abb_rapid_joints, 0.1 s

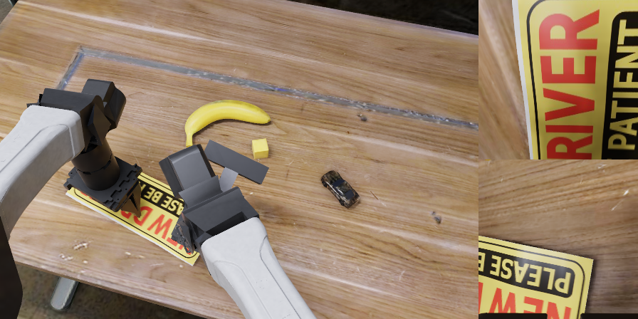R joints 42 136 117 -45 6 50, 394 125 52, 40 21 -89, -10 -96 -27, 0. L joints 5 131 107 -67 1 -70, 423 239 32, -3 -2 -100, 96 -27 -2, 0. Camera 161 -11 750, 49 13 -86, 25 -97 0
T_ROB_R: MoveAbsJ [42.0,135.6,116.8,-44.8,6.3,49.7], vmax, fine, tool0;
T_ROB_R: g_MoveTo 0.0;
T_ROB_L: MoveAbsJ [4.6,131.1,106.8,-67.1,0.9,-69.8], vmax, fine, tool0;
T_ROB_L: g_MoveTo 0.0;

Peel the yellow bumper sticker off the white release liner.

T_ROB_L: MoveAbsJ [6.1,125.4,101.1,-65.6,1.2,-69.6], vmax, fine, tool0;
